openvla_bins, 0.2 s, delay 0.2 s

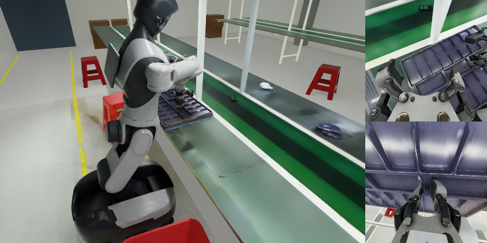R -31 -115 1749, -4 80 59, 47 54 -70, 21. L -68 -384 1883, 82 48 31, 2 52 -85, 121. Camera 856, 0 -86 -52

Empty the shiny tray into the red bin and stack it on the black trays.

129 120 119 128 127 129 204 128 128 128 128 128 128 255
